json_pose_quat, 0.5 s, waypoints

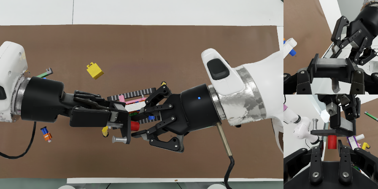R 430 9 423, -29 84 -46, 90 7 -43, 36. L 462 47 432, -15 -88 -45, -35 -38 86, 55. Camera 462 0 748, 11 0 -99, 0 -100 0
{"right": {"position": [0.430, 0.009, 0.423], "rotation": [0.483, -0.654, -0.551, -0.186], "gripper": 0.036}, "left": {"position": [0.462, 0.047, 0.432], "rotation": [0.522, 0.831, -0.189, 0.032], "gripper": 0.055}}

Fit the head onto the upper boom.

{"right": {"position": [0.433, 0.013, 0.421], "rotation": [0.485, -0.655, -0.548, -0.187], "gripper": 0.035}, "left": {"gripper": 0.015}}
